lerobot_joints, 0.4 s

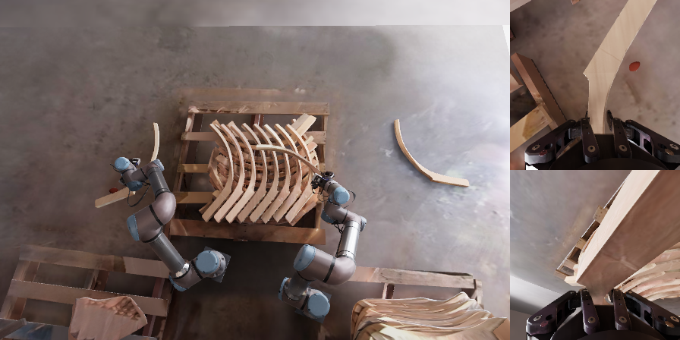R joints 85 -70 110 -159 -61 -51, 669 -97 380, 47 45 -76, -78 61 -13, 38. L joints 143 -50 86 -125 -89 70, 314 933 213, -1 -1 -100, 30 96 -1, 37. Camera -1 -15 2353, 28 13 -95, 35 -94 -3
{"right_j1.pos": 85.3, "right_j2.pos": -70.0, "right_j3.pos": 109.6, "right_j4.pos": -158.9, "right_j5.pos": -61.1, "right_j6.pos": -51.1, "right_grip.pos": 44, "left_j1.pos": 142.6, "left_j2.pos": -49.9, "left_j3.pos": 85.6, "left_j4.pos": -125.3, "left_j5.pos": -89.3, "left_j6.pos": 70.3, "left_grip.pos": 42}

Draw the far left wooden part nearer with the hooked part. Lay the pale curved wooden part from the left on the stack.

{"right_j1.pos": 72.1, "right_j2.pos": -69.8, "right_j3.pos": 104.3, "right_j4.pos": -152.2, "right_j5.pos": -60.7, "right_j6.pos": -60.1, "right_grip.pos": 0, "left_j1.pos": 128.8, "left_j2.pos": -60.6, "left_j3.pos": 92.3, "left_j4.pos": -121.1, "left_j5.pos": -89.4, "left_j6.pos": 69.2, "left_grip.pos": 0}
